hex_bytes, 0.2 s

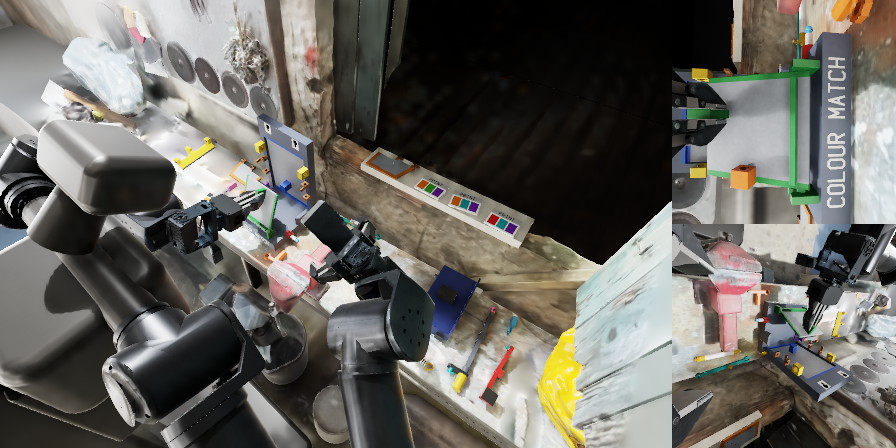R -5 580 427, -34 60 72, 68 -37 63, 107. L -206 683 653, 63 22 74, -76 0 65, 10. Camera 824, 0 77 64, 100 0 0

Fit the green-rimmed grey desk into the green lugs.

8008008008008008000007FD7FD8458108AD7FDFFF
